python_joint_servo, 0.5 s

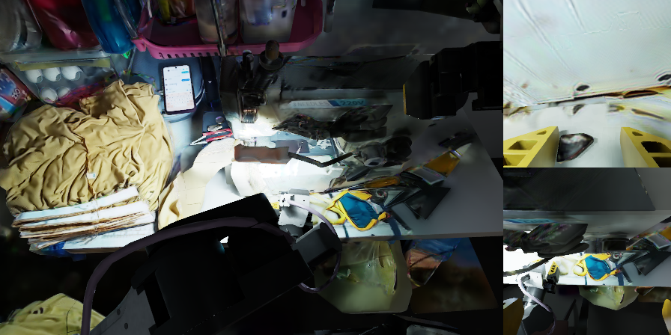R joints -12 77 98 -83 -6 -11, 277 -271 396, 48 0 -88, 1 -100 0, 94. L joints -65 137 55 36 -46 -37, 296 -119 17, 86 -14 -49, -15 -99 1, 42. Camera 49 -2 649, 49 -5 -87, -6 -100 3
right.servo_j([-0.214, 1.344, 1.707, -1.450, -0.101, -0.192])
right.gripper.move(0.094)
left.servo_j([-1.141, 2.396, 0.965, 0.634, -0.809, -0.648])
left.gripper.move(0.042)

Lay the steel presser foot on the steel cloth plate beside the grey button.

left.servo_j([-1.126, 2.393, 0.948, 0.638, -0.787, -0.630])
